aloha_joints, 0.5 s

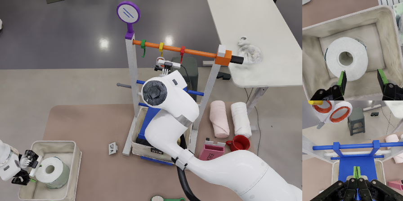R joints 47 2 -5 -83 -32 104 60, 555 -73 457, 59 -16 -79, -25 -97 1, 0. L joints -50 -78 52 -144 39 85 75, 302 502 196, -4 -24 -97, -99 15 0, 65. Camera 3 -10 1233, 55 0 -84, -1 -100 0
[-0.881, -1.355, 0.914, -2.518, 0.683, 1.477, 1.310, 0.74, 0.822, 0.032, -0.095, -1.441, -0.557, 1.816, 1.050, 0.00]

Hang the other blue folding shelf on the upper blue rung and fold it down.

[-0.881, -1.355, 0.914, -2.518, 0.683, 1.477, 1.310, 0.74, 0.846, -0.050, -0.069, -1.587, -0.499, 1.801, 1.116, 0.00]
